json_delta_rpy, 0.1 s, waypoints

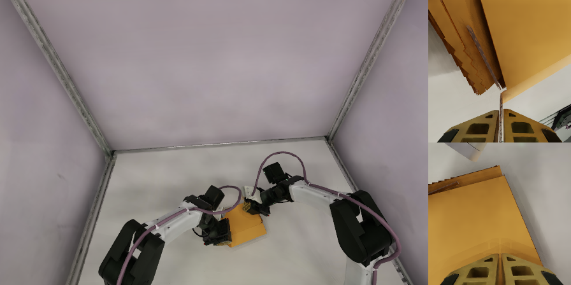R 353 -60 68, 2 73 -68, 100 -3 0, 0. L 239 24 55, -20 -47 -86, 6 -88 47, 0. Camera -41 63 884, 68 -2 -73, -7 -100 -3

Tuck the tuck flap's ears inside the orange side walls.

{"right": {"position": {"x": -1.6, "y": 0.2, "z": -1.4}, "rotation": {"roll": -0.4, "pitch": 0.3, "yaw": 0.0}}, "left": {"position": {"x": -11.1, "y": 1.8, "z": -1.7}, "rotation": {"roll": -0.5, "pitch": 3.9, "yaw": -1.4}}}
